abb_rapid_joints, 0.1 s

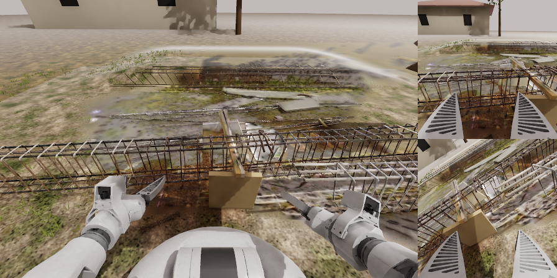R joints -101 10 27 -167 61 -65 -27, 341 -273 478, 77 0 -64, -32 -87 -38, 119. L joints 107 0 -5 -160 -3 35 -4, 404 240 523, 93 -3 -38, -3 -100 1, 119. Base. Camera 42 23 978, 79 0 -62, 0 -100 0
T_ROB_R: MoveAbsJ [-100.7,10.4,27.2,-166.9,60.7,-64.5,-27.0], vmax, fine, tool0;
T_ROB_R: g_MoveTo 119.1;
T_ROB_L: MoveAbsJ [107.3,-0.1,-5.5,-160.2,-3.4,35.1,-4.3], vmax, fine, tool0;
T_ROB_L: g_MoveTo 118.6;
Set_base [0.0,0.0,0.0];

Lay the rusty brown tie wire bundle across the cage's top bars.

Set_base [9.4,0.1,0.2];
